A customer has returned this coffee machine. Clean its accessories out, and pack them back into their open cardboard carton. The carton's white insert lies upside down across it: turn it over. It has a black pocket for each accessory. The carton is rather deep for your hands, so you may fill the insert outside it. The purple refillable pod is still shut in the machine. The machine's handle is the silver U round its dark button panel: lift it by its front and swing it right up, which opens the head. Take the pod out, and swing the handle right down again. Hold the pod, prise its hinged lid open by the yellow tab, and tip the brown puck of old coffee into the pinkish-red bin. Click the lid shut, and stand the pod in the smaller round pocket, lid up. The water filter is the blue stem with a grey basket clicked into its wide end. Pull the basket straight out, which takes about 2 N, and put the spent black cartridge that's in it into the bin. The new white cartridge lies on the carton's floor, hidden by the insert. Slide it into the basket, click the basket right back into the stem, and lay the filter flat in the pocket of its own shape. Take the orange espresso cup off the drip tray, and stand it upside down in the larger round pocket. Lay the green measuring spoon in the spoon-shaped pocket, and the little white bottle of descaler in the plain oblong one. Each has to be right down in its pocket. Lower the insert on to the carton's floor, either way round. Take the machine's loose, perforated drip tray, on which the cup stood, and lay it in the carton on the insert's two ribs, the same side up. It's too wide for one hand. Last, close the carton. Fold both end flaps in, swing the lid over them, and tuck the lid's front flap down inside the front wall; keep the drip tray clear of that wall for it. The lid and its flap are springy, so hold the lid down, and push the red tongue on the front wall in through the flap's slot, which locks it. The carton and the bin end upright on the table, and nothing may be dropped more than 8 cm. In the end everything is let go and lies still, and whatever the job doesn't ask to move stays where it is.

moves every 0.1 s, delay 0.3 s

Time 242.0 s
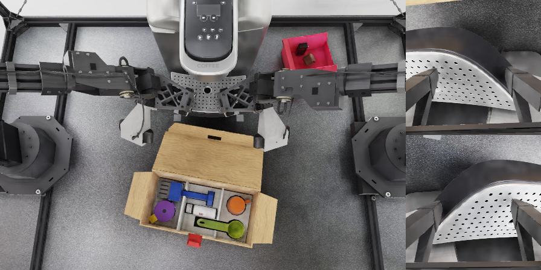C574 R516682326464590524410473467064 L486681327539590522413528540063

R490493497501498503500 L508494496501502497500
R491494497500498503500 L508494496501502497500
R490493497500498503500 L508494496501502497500
R491494497500498503500 L508494496501503497500
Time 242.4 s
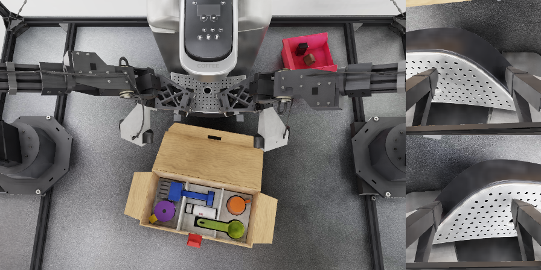C574 R516682326464590524410473467064 L486681327539590521413528540063

R490493498501498503500 L508494496501503497500
R491493498501498503500 L508494496501502497500
R490491492501498503500 L508492490501502497500
R490490487501498503500 L508491485500503497500
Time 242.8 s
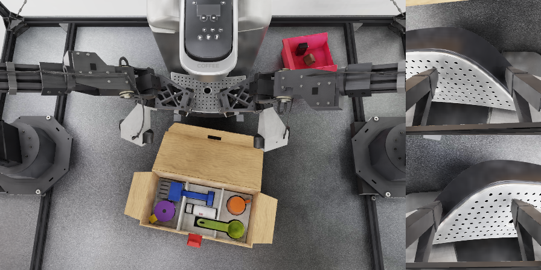C574 R516683325464590524410473467064 L486681327539590521413528540063

R490488481501498503500 L508489478500503497500
R490487477501497503500 L507488474500503498500
R490485472501497503500 L507487469501503498500
R490484470501497503500 L507486466501504498500
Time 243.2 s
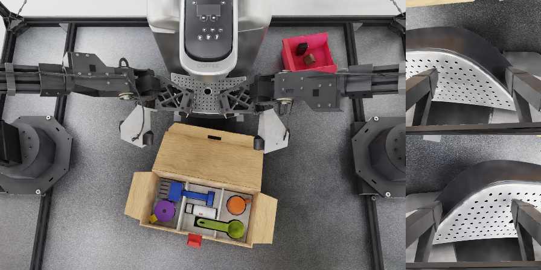C574 R516682323464590524409473468064 L486680325539590521413529539063

R490482465500498503500 L507483462501505497500
R489481462501498503500 L506482459501505497500
R488478460498501504500 L505481458498504497500
R487477459496503504500 L505480458496502497500
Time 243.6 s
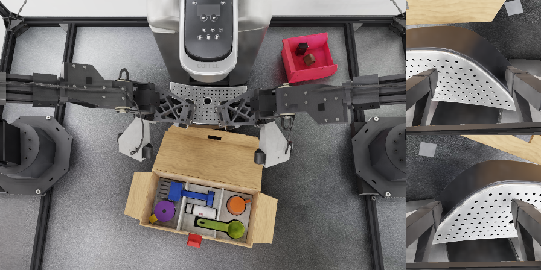C574 R517679314465590524409473468064 L486677316539590521413528540063

R488479471497503505500 L505482470496501497500
R488479472495505505500 L506481470494500497500
R487478469493508505500 L506481468492499497500
R488481475494506505500 L506483473493499496500
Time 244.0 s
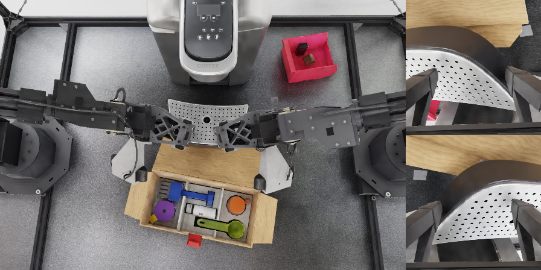C574 R516674300465591522408472472064 L485673303539590518413530539063

R488484472493506505500 L506484470493499496500
R488484469492509505500 L506485466492498497500
R489486476494507505500 L506487471493499497500
R489491473494507505500 L506490469493500497500
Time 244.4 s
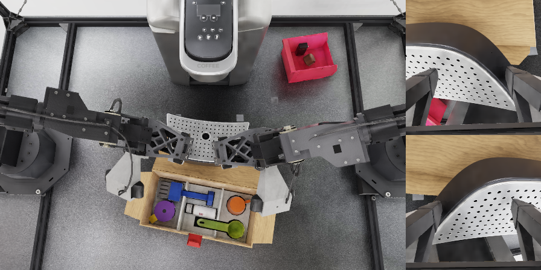C574 R514670290465592518407468482064 L485669294539591512412534534063

R489494471493510505500 L505492467491498497500
R489496477494508503500 L505493472493498497500
R489499478495507503500 L505493472493498497500
R490501481495508503500 L505494475493498498500
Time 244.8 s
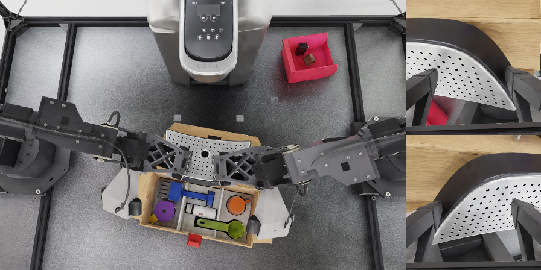C574 R513667278462592513407462496064 L485667283540592505411537528063

R490501482495508503500 L506495476493499498500
R491501491497505502500 L505497484496499498500
R491501495498504501500 L505499487496499499500
R490502495498505501500 L505499488496499499500
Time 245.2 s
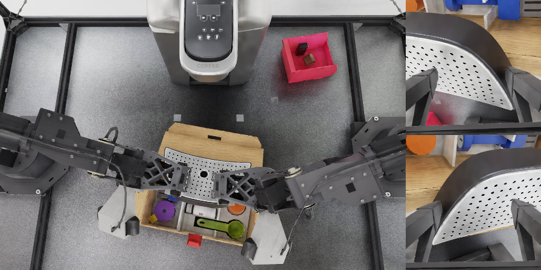C574 R513666267461591510408460506064 L484666274540591498411540523063

R491502494498505502500 L505499488497499499500
R492502496498505502500 L506499490497498498500
R492501501499504501500 L506500493
R491502501499503501500 L505502494498499499500
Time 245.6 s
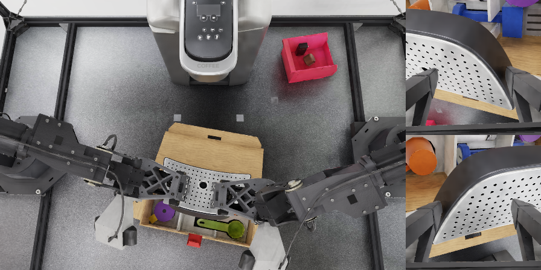C574 R512666263460591508409460510064 L484665270541591495411541521063

R491502500499504501500 L505502494498499500500
R491502499499504501500 L505502493497499500500
R492502499499504501500 L505502493497498500500
R492501503500503501500 L506501496
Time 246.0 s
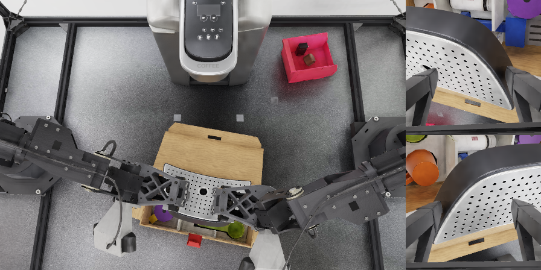C574 R512666260460591507410459513064 L484665267541591493411542519063

R492502506 L506501499
R492502507 L505502500
R492502508 L505502501
R492502508 L505501500
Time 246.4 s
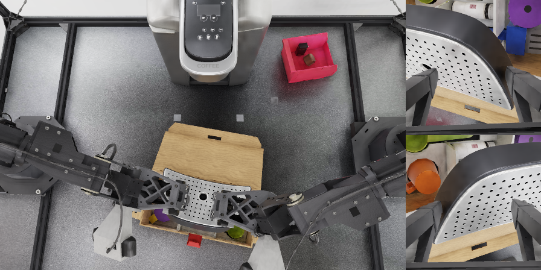C574 R512666258460591506410459515064 L484665265541591492411542518063

R492502508 L505501500
R492500507 L505501501
R492500507 L505500501
R493499508 L505500501
R492499508 L505499501
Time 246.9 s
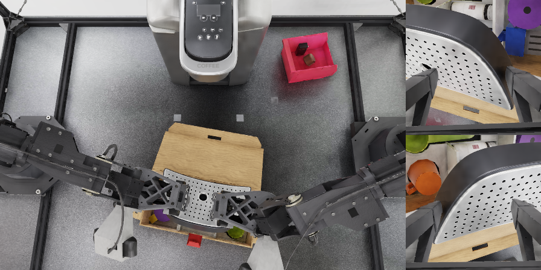C574 R512667258460591506410460515064 L484666265541591492411541517063

R492499508 L505499501
R492499508 L505499501
R492499508 L505499501
R491500507505502500500 L504501499505499497500
R491502506510502499500 L504503498510499496500
R490503505514501498500 L503504496513500496500
R489503505515500499500 L502506496514501496500
R489503506515500499500 L502506498515500496500
R489502507516500498500 L502505498515500495500
R489502507516501498500 L502506499516500496500
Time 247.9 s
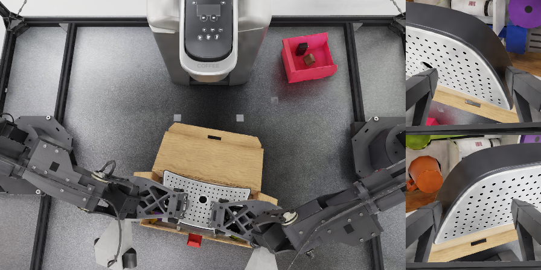C574 R512668256463591517408461510064 L484667263544590503412543520063

R489502507516501498500 L503505499516501496500
R489499509511501500500 L503504501511501497500
R491498509506501501500 L505500503506501498500
R491497511503502502500 L506498504503500498500
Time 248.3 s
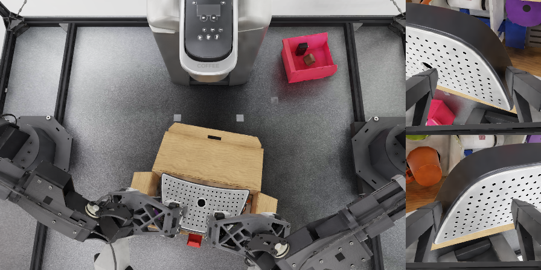C574 R511670255467589532407464502064 L483669261547586519413542527063

R491497511502502502500 L505499505503500499500
R492497510502501502500 L505498505
R492497510502501502500 L506499505
R492498510502501502500 L506498504
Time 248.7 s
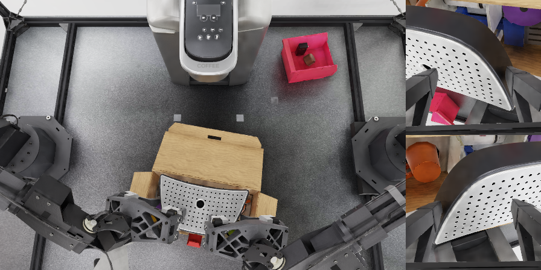C574 R511670255468588535406465501064 L482669261548585521414542529063

R492497511502502502500 L506498504
R492497511502501502500 L506498504
R492497511502501502500 L505498504
R492497510 L505498504
R492498510 L506498504
R492497510 L506498504
R492497510 L506498504
R492497510 L506498504
R492497510 L506498504
R493498512503501503500 L506498507503500499500
R494499515504501504500 L507498509504500500500
R495502515504501503500 L507500509504501500500
R496503515504501502500 L508501508504501499500
R496506513503501502500 L508504507503500499500
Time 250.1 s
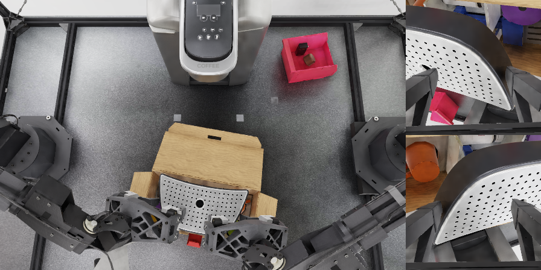C574 R510670255466587536407464501064 L482670261547585523413541529063

R496509513503501502500 L507508507
R495511512 L506511506
R495512512 L505512507
R494513515 L504514510
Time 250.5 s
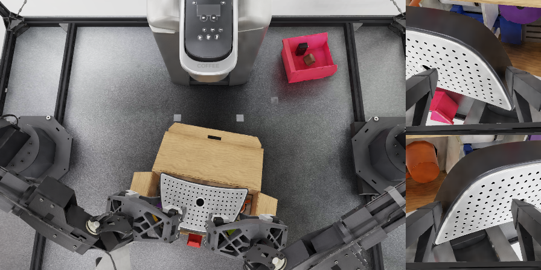C574 R511672256465586537407463500064 L483671262547585524413539530063

R495513517 L504514512
R495513518 L504514513
R495513520 L505514515
R495512519 L504512514
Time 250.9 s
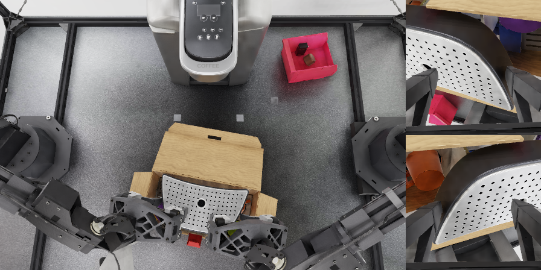C574 R511676256465586537408462500064 L483675261548585523413540530063

R494510519502502500500 L503512514
R494510519503502500500 L503511512
R494510518503502500500 L502511510
R494508518503502500500 L502508510
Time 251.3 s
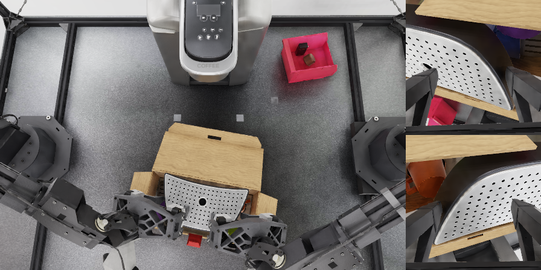C574 R512679256464586537408462499064 L484678263548585523414541530063

R494508517502502501500 L502509509
R495509517502502501500 L502510509
R495509517503502500500 L502510509
R495507517503502500500 L502507508
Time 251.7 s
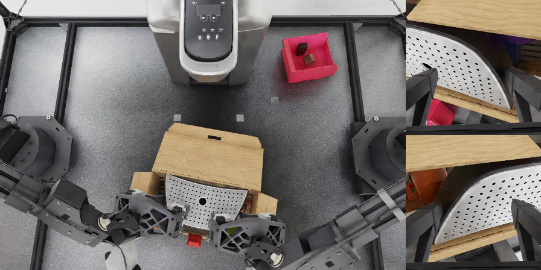C574 R512682256464586537408462499064 L484680263548585523414541530063

R495507517503502500500 L502505508
R495507517503502500500 L502505508
R495507517503502500500 L502505508
R495507517503502500500 L502505508
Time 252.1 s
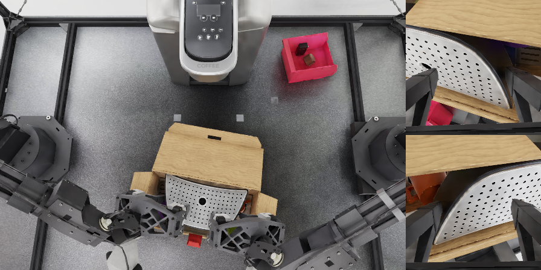C574 R511682256464586536408461500064 L484681263548585524413541529063

R495507517503502500500 L502505508
R495507517503502499500 L502505508
R495507517503502499500 L502505508
R495506517503502500500 L502505508
R495506517503502500500 L502505508
R495507517503502499500 L502505508
R495507517503502499500 L502505508
R495507517503502499500 L502505508
R498505515502501500500 L502502508501501500500
R501503513501501500500 L502500508500500500500
R502501512500500500504 L501496509500500500508
R503498511 L500493509501500500508
R505494512502501499507 L496481510502500500505
R506490509 L492471510
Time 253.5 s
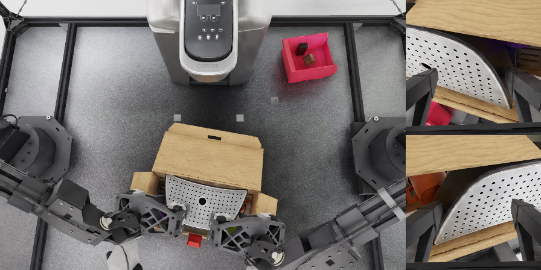C574 R511682256463586535408460500065 L484681263548585523413541528066

R511478507 L487473510498494497494
R514467504500502499500 L483480509495488495493
R511474503 L485492508497491497500
R513486499496505505489 L483502508497490497491
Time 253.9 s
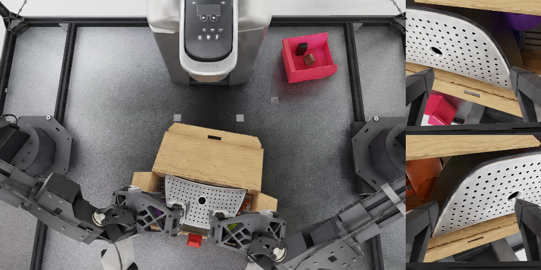C574 R512678259463585536408460500071 L483673265550584522414544527069

R519496497493509509489 L481507509495486495491
R524500496491511511482 L479508510494484494487
R526503496491512512488 L478508509494484493491
R525505498492512512483 L478508509493484493486
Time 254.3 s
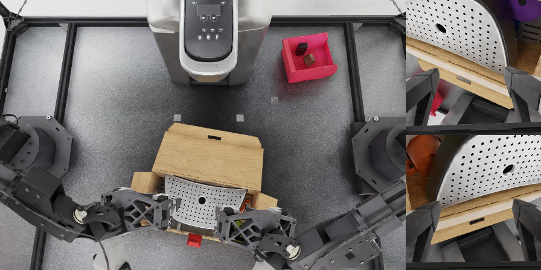C574 R515671259460585535411455509061 L479669265553582523415552509057

R525507498492511511488 L478507510493484493490
R525506499492511511482 L478508511494483494486
R525506499492512512488 L479508510494483493491
R526506499492512512483 L479508511495483493487
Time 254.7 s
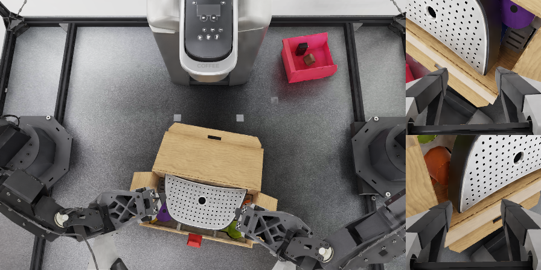C574 R522672256451582531423443529039 L473670266557578524422561484040

R525507499492511512488 L479507511495484493491
R525508499493511512487 L479507511495484493486
R525510501494511512492 L479508512495483493490
R526520501499509514493 L479508512495483493489
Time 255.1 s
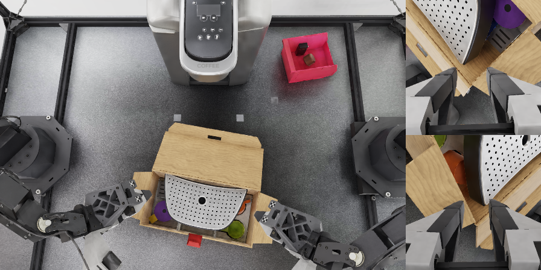C574 R530672255442576529440437549017 L467671267560575528436566461023

R527529501503506516500 L479509513495484493494
R519525502506502511500 L485507511499490496500
R515530504509500510496 L484517512503492493500
R512537508511501512500 L479527513505491489500
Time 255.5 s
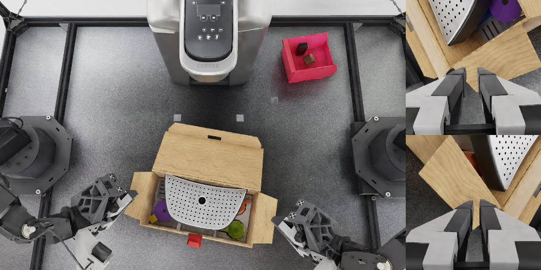C574 R537676253432567531461432562001 L461672267561572532453565441007

R511530507510500509500 L482525511506495492500
R496521508509498505500 L484528511510499491493
R480516513507499503500 L486535514513498489493
R480513516506501502500 L487530512513500491500
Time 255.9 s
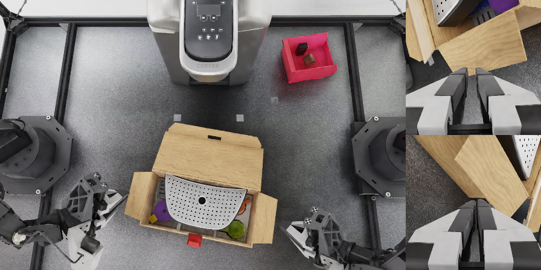C574 R541685251424555535471424558000 L455677267566566536467568435007

R487494513504502502500 L505523510512501494500
R495475508503501501500 L522519509510501495500
R494463507500501497500 L521499510508499497500
R491458508498502494500 L513478509505499498500
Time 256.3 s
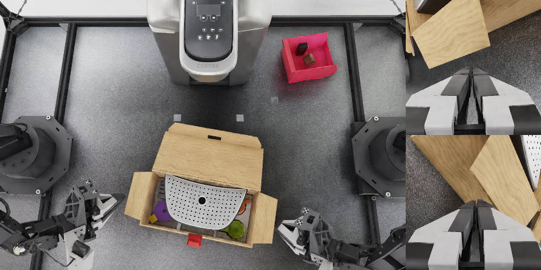C574 R535688253422552536472421554000 L453686267573555541476576440000

R481466512495503490500 L510463509502499501500
R474475513494503488500 L509457509499498504500
R480487512495504491500 L507471510499497503500
R478500511495504491500 L515479508497497506500
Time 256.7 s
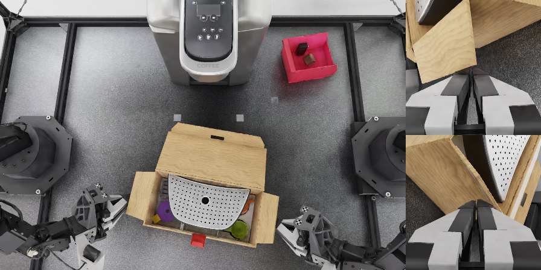C574 R532675253426558534465424554000 L459682267574553542475579444000

R477508508495502490500 L521484505497499510500
R479510508496501491500 L520486506497498508500
R486513509498502493500 L519496506497497507500
R492513506499502494500 L518503504498498507500
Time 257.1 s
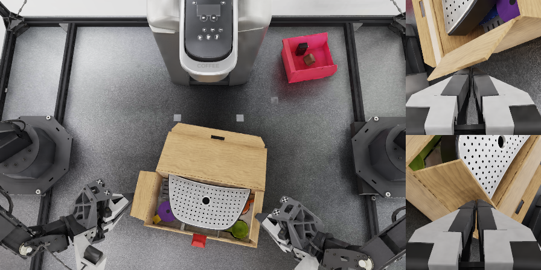C574 R524672255434569530457433560000 L464673267569562539468573440000

R495513504500501495500 L517507505498498507500
R496512505500501496500 L514508506500498506500
R497511506501501496500 L511508506500498505500
R499508505501502497500 L507509507501499505500
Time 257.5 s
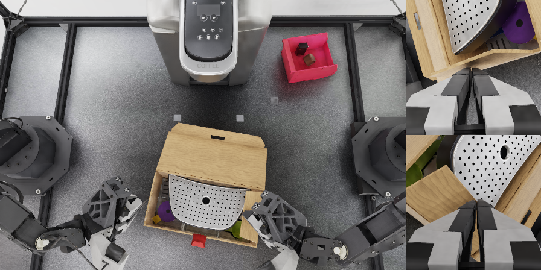C574 R519675256439574528454438563000 L470672266563569535464566435000

R500507505502502498500 L505510507501499505500
R501506505 L505510507501499504500
R501506504 L505511508501498504500
R501506504 L504511507502499504500
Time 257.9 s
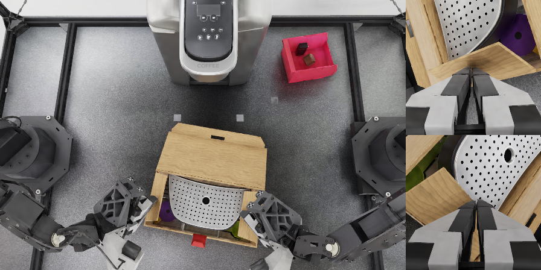C574 R518676257440575527452439564000 L474673265560573533460563433000

R501504504 L502509508503499503500
R501503503 L500507508503499503500
R500501502 L500505508503499502500
R500501501 L500504509503498502500
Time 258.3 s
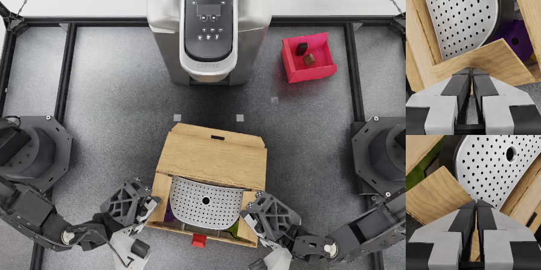C574 R519677257441575528452439563000 L475675265558575532459560432000

L500504509503498501500
L499504509503499501500
L499504507
L499503505
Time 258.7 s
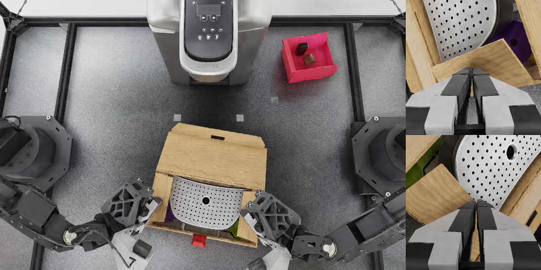C574 R519677258441576529452439563000 L475676265557576532459560432000

L498503504
L497503503
L498503502
L499501501
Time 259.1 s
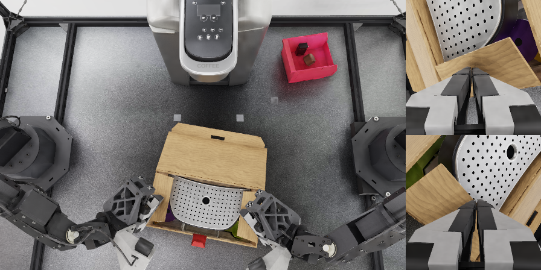C574 R519677258441576529452439563000 L476676266557575533459561432000

hold
hold
R508493499 L491495502
R516486498 L483490503
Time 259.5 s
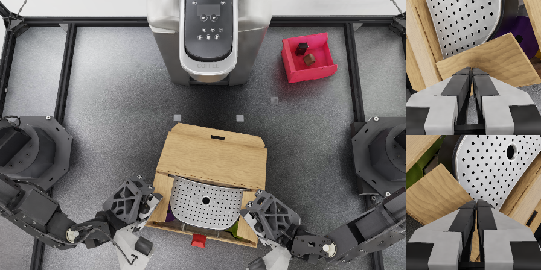C574 R519677258441576529453439563000 L475676267557575534458561433000

R524475499500499503540 L477483502500503500500
R529470502501497506540 L474479499501507500500
R526473503501497506532 L477482497501507500500
R522478516504497510540 L485488496502510500500
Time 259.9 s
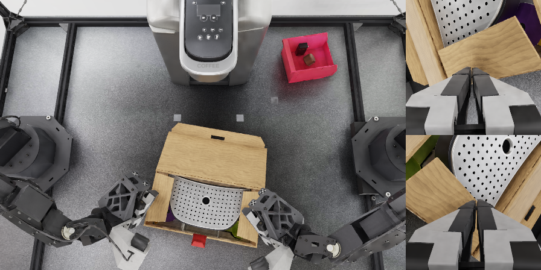C574 R522673258441575530454438564011 L471674269556575535458562434000

R520483527507497513531 L492492495503514501500
R516487527507497512517 L496494495503513501500
R516497528509496510500 L497494493502513500500
R517506532511496508500 L497495493502513500500
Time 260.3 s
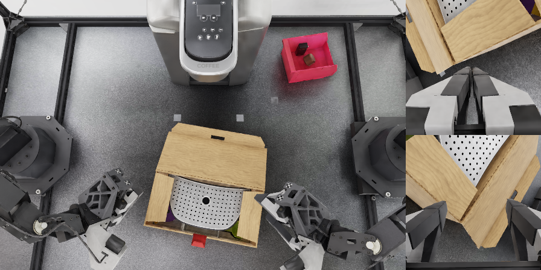C574 R529665263432566531461431561069 L465670269558575531449563442000

R519511534512496508500 L497495493503514501500
R517519532514494505500 L497495493503515501500
R516527529516493503500 L497495493503515501500
R514528525515494501500 L498495493502513500500
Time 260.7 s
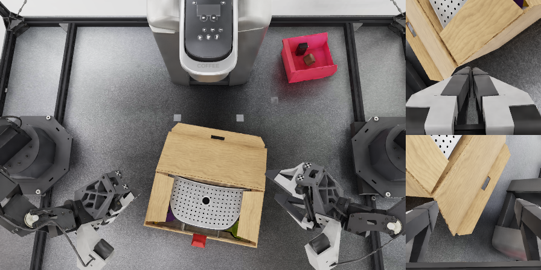C574 R534665274423554535469421552071 L464669268561575525440565453000

R508534521516494497500 L498495494503513500500
R504539518517494495500 L497495495503515501500
R502536515515494495500 L497495496502513501500
R492529513511495496500 L498495495502512501500
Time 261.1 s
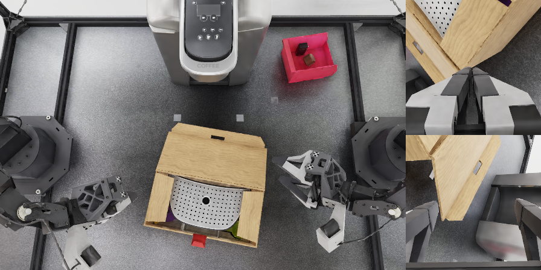C574 R538673282419545537468413537071 L463668266564575518432566468000

R480522513508497496500 L497496495503514501500
R474511514505499497500 L498496495503512501500
R470501512503499499500 L498497496501509501500
R482489510505499499500 L499498496500505501500
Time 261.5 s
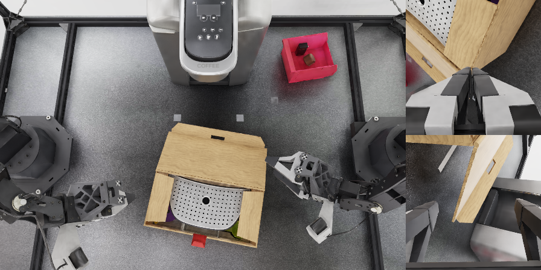C574 R534683285418544538462410523071 L462667265565576510426565485000

R493480510507500498500 L500498497
R500474505512500498500 L500498497
R501471503516500498500 L500498497
R500470497519500498500 L501498498
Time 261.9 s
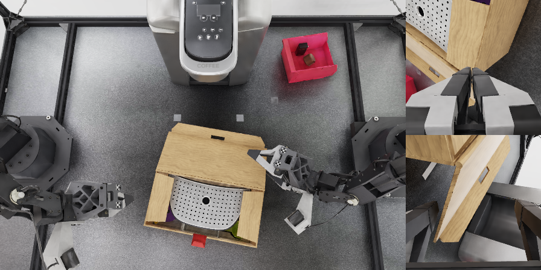C574 R527681289419544540460410517071 L462666265564576507424564492000

R500470493520501497500 L501498498
R499471489521501497500 L501498498
R499472486521500498500 L501498498
R499475483521500497500
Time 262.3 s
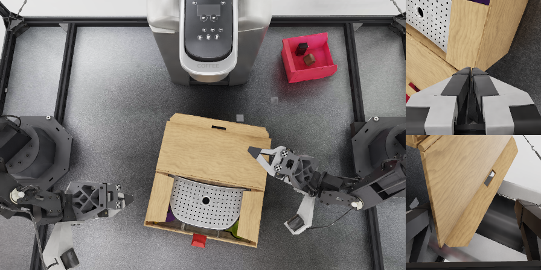C574 R527672290421537549456410497071 L462666264564576506424564492000

R498479480522500497500
R497483478522500497500
R497485476523500496500
R497488473523500496500
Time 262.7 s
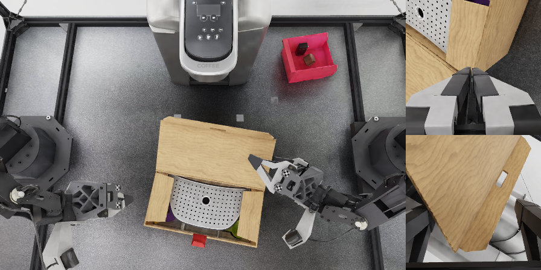C574 R526663285422526557452416474071 L462666264564577506424564492000

R497490471522499496500
R497493470522499497500
R497496473520499497500
R498498479515499498500
